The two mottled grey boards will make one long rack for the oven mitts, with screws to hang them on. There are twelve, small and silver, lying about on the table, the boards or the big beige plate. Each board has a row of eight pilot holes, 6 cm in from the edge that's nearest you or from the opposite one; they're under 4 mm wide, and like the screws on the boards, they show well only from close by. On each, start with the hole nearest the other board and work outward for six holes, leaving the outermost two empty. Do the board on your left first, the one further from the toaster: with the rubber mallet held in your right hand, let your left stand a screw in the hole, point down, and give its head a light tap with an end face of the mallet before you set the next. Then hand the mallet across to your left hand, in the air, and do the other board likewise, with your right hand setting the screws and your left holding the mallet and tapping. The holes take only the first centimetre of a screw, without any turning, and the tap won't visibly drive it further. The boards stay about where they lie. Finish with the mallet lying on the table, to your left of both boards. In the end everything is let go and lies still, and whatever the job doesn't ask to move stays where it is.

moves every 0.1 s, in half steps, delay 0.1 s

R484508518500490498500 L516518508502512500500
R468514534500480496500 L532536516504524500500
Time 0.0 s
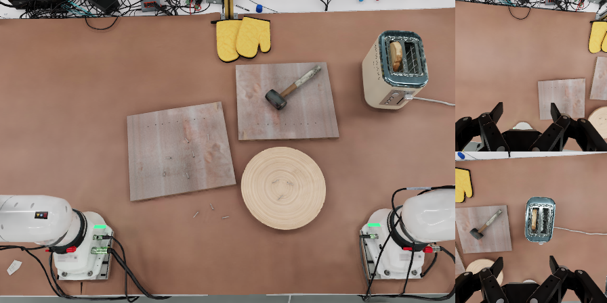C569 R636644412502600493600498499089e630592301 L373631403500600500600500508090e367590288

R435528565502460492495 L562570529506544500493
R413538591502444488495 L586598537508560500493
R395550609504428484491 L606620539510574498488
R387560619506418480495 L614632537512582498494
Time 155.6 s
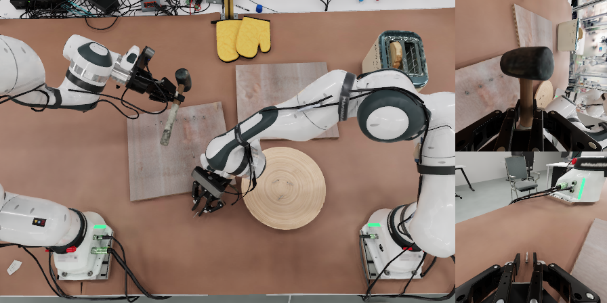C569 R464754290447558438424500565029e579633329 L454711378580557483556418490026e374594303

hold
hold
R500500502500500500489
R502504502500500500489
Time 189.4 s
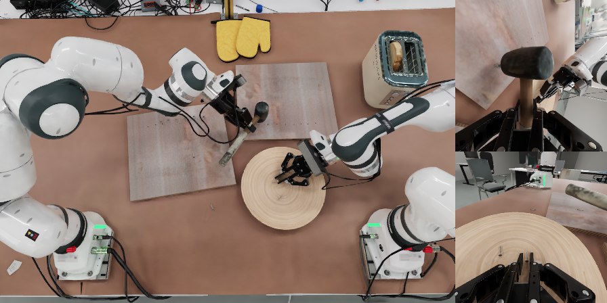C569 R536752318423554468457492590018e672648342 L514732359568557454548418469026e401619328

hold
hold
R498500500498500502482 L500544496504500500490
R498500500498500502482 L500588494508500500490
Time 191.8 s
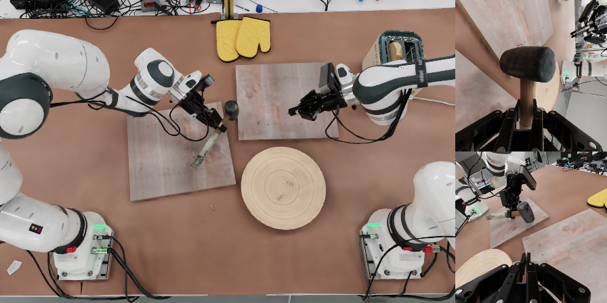C569 R548715374422563504532534589006e673613314 L488730358568558455548419467026e389607321

R541432576446572478494 L492492494
R533440566442574477494 L498496498
R520454548438578479494
R510468538434580479494 L504506504
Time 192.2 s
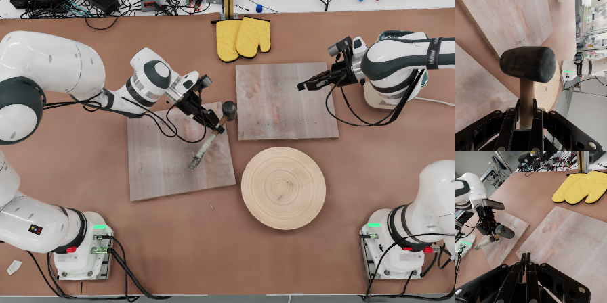C569 R553700388428568515562552559006e662600301 L486728356568559456549419466026e388605318

R494494522430580481494 L504508504
R484514512428582483494 L504506504
R472542500424582485494 L504506504
R464560492422582485494 L504506504
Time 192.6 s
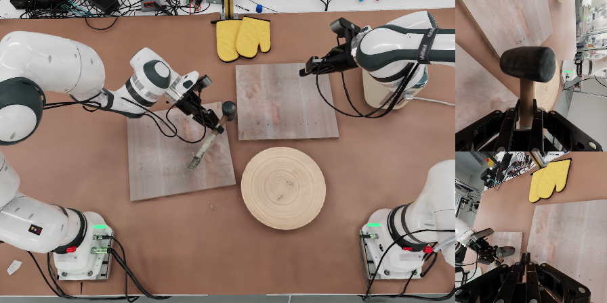C569 R551694393438576518578562511006e648593294 L486728356568559456549419466026e388605318

R456582480422582485494 L504506504
R452598474422580485494 L504506504
R448616466422578485494 L504506504
R448626462424576485494 L504504504
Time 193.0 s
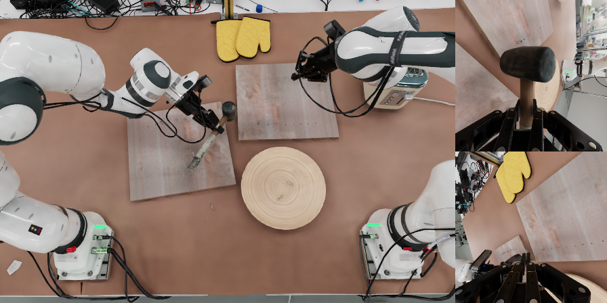C569 R545701390445583512573554458006e632591293 L486728356567559456549419467026e388605318

R452632458428570485494 L506502506
R452634456432564485494 L506500506
R454630454438558485494 L506498506
R458624454442552485494 L504498504
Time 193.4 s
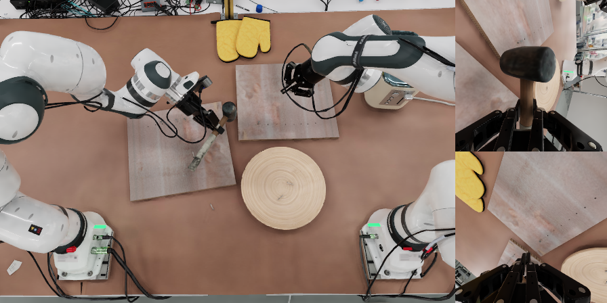C569 R538714385450586501554532422006e615592295 L486729357568559456549419467026e389605319

R464618454446546486494e380542525
R466614454450542488494e394544527
R474610458458536492494
R482610464462530496494
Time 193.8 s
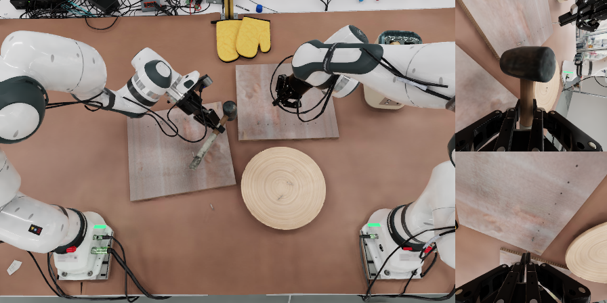C569 R533726380453588493537513408006e602596297 L487729357568559456549419467026e389606319

R492606470472520496494
R496606476478514496494
R498598480484508496494
R498592480486504496494
